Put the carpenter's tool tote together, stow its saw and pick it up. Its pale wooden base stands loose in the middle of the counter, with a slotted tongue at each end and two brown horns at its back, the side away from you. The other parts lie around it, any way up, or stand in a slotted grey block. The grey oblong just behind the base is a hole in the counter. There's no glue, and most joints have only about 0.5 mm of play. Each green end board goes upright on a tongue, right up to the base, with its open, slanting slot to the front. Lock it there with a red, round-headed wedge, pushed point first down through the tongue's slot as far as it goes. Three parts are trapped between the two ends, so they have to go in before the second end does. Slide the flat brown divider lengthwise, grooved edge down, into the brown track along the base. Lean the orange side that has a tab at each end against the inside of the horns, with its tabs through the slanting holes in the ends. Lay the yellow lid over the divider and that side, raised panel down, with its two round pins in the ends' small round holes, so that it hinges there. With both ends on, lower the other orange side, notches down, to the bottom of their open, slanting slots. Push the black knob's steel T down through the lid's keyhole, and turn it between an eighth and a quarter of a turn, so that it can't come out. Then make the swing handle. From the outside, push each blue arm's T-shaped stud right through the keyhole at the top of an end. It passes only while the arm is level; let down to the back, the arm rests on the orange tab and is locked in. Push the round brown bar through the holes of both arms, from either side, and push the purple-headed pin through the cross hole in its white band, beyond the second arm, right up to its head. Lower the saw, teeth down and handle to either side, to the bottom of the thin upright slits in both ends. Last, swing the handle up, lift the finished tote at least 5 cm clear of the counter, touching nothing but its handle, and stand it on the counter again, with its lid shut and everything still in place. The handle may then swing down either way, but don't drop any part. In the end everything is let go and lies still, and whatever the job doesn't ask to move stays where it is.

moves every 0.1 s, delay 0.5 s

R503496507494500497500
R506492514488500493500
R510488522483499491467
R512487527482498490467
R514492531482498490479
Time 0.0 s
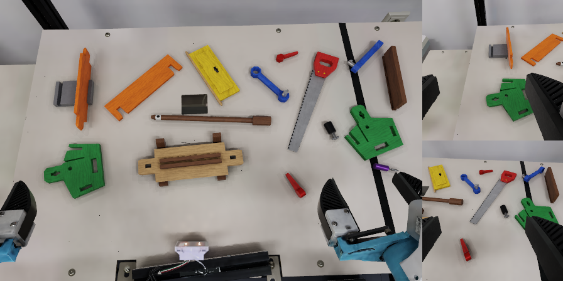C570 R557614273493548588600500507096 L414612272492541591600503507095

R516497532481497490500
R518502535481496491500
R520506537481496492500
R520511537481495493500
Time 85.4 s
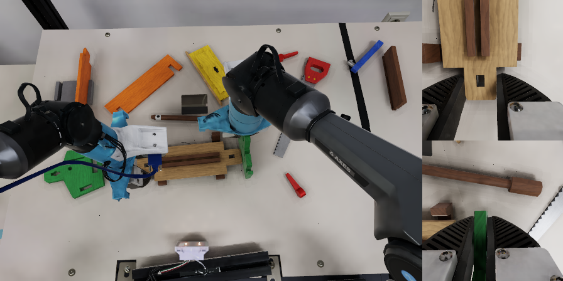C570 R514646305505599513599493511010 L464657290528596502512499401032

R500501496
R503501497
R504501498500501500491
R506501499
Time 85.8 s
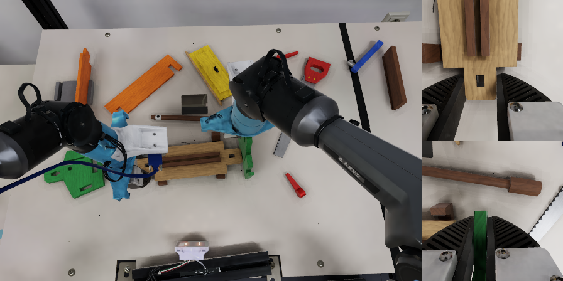C570 R515646305503599515599496509010 L464657289528596502513499401032

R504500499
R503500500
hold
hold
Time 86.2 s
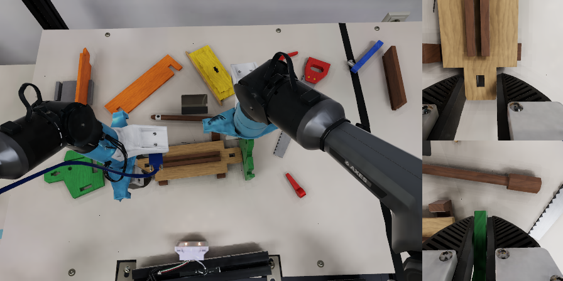C570 R515647304501599515600498508010 L465657289528596502514498401032

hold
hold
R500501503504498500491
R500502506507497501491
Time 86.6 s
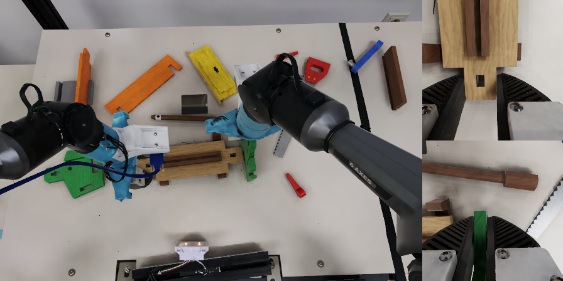C570 R516647303501599515600498507010 L465657289528596502514498401032

R500502507508497501491
R500501506505498500491
R500500504503498500491
hold
hold
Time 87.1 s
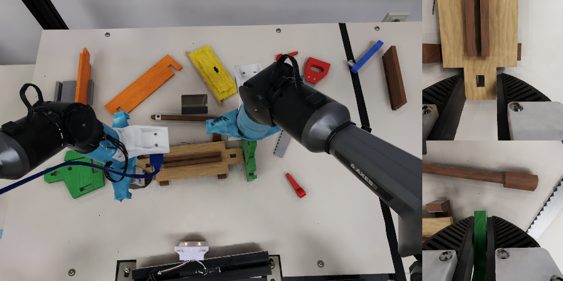C570 R516647304500599516600498508010 L465657289528596502513498401032

hold
hold
R500500500500500501491
R500499499500500502491
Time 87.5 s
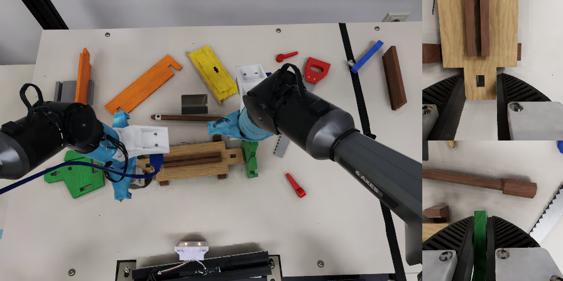C570 R517648305499598521600499509010 L465657289528596502513498401032

R498499499
R495500499
R493500499
R491500498499501502491
R489500499499501504491
R487500499499500506491
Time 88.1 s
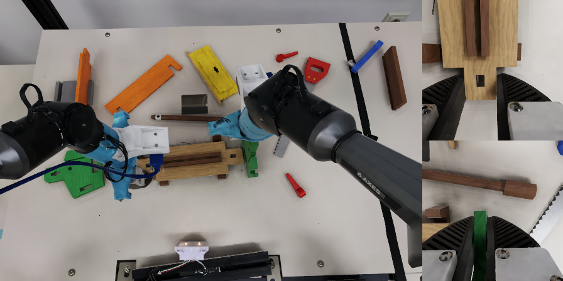C570 R517647305498598522599499510010 L465657289528596502513498401032

R488500499499500506491
R488501499499500505491
R488501498499500503491
R489500499
R488501499
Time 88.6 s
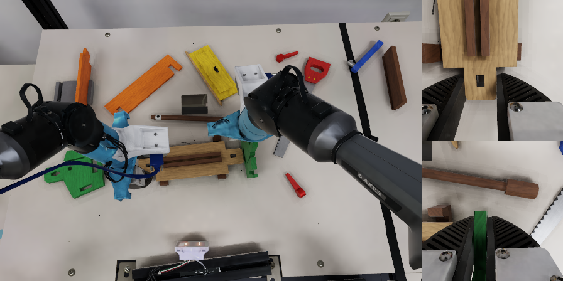C570 R516647305497597522599501510010 L465657289528596502513498401032

R486500499
R486500500
R486500500499502501491
R485500500499502500491
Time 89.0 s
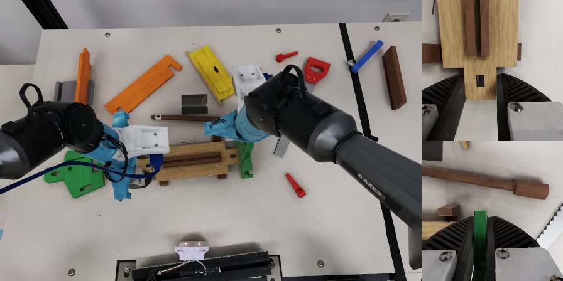C570 R514647305494597522599504511010 L465657289528596502513499401032

R484501499
R482500499500502499491
R483500499500502498491
R487500499
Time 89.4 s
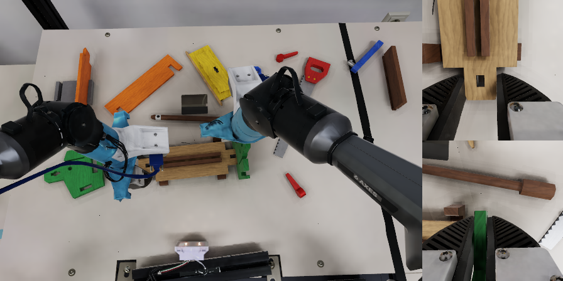C570 R512647304493597522599504512010 L465657289528596502512499401032

R493500500
R496501500
R496501500
R496500500
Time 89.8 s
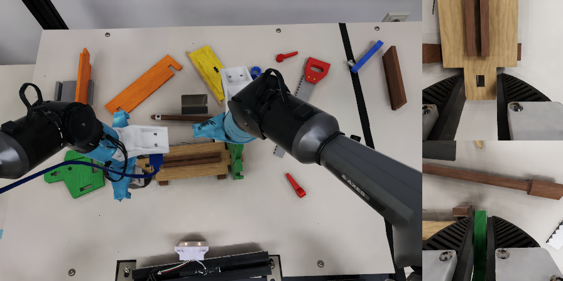C570 R508647304495597522599503511010 L465657289528596502512498401032

R496501500
R496500500
R496500500
R497500499
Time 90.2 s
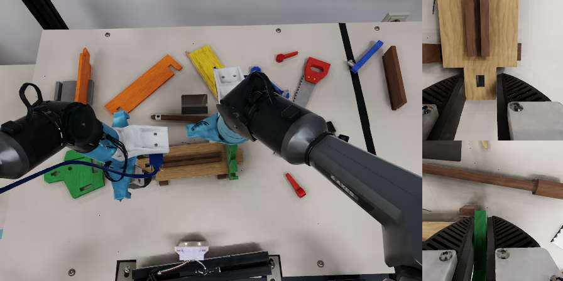C570 R507647304497597522599501510010 L465657289528596502513498401032

R497500500
R497500500
R497500500
R497500500
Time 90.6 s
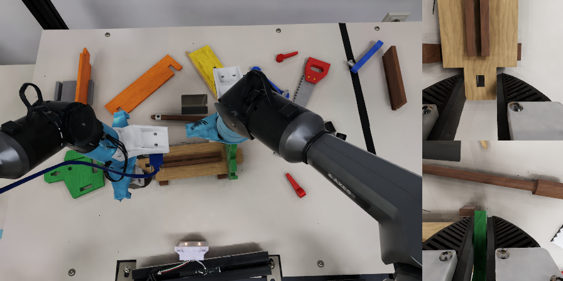C570 R507647304498598522600500510010 L465657289528596502513498401032

R498500500
R498500500
R498500500
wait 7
R499500500500500500517
R498500500500500500517
R499500500500500500514
R506501501
R507501501
R507501501
R506501500
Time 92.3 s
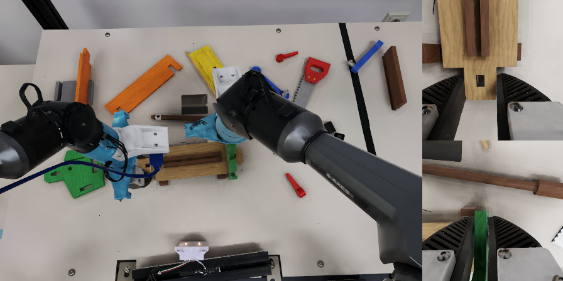C570 R506647304497597522599501510018 L465657289528596502513498401032

R505501500
R505501499
R505490496
R505479493
R504474492
R503473493
R504467503504506501500
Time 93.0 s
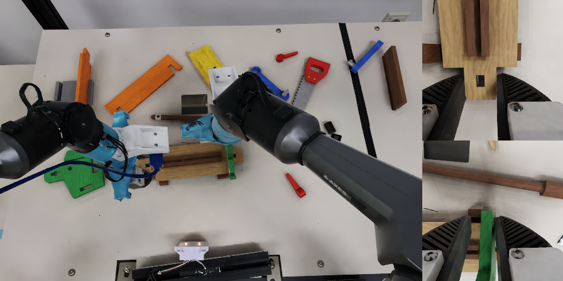C570 R504647304496597522599502511026 L465657289528596502513498401032

R505460512508511501500
R505459521511517503500
R504462525513519504500
R503467527513519505500
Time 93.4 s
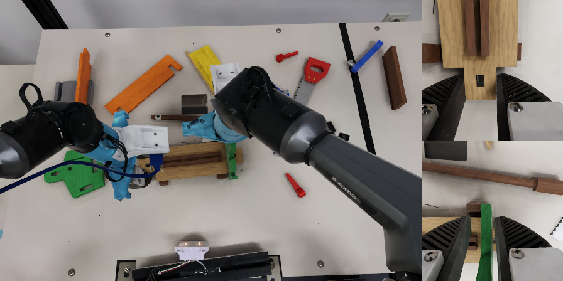C570 R506643303497598521600501509026 L465657289528596502513498401032

R501469527513519506500
R499468528513518507520
R498468529514518508520
R496469530515517509512
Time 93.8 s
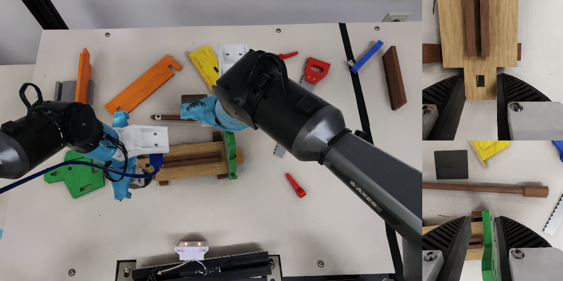C570 R506632307498596529600503497026 L465657289528596502513498401032

R495470532515516509500
R492469534516515510500
R490468536516514510500
R487466540518513510500
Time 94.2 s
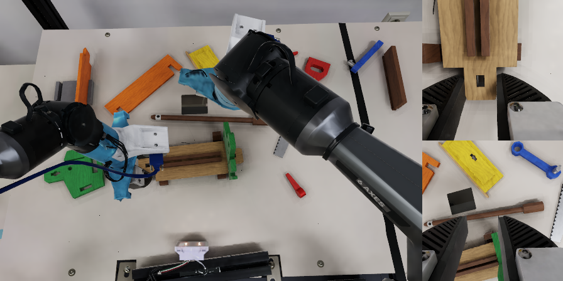C570 R506623316498591542596513476039 L465657289528596502513498401032

R486465543519511510500
R492478545517510503500
R499491546514509497500
R503501539510508493500
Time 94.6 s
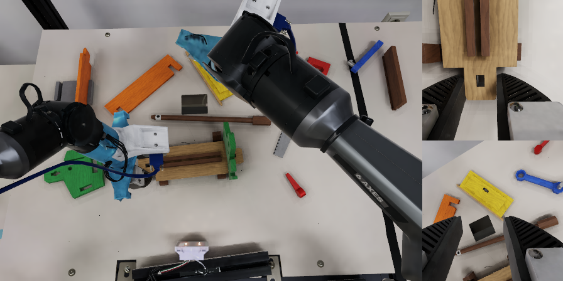C570 R504614326499583555588528460046 L465657289528596502513498401032

R512514529505507489500
R520523521500507487500
R524527517498508485500
R529530514496509485500
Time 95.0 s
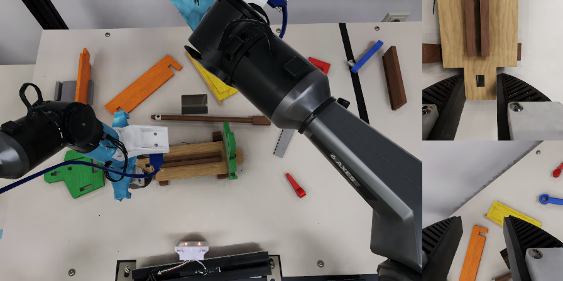C570 R500606340501572569578543455046 L465657289528596502513498401032

R532531510495509486500
R533531508495509486500
R534530506495509487500
R534530505495510488500
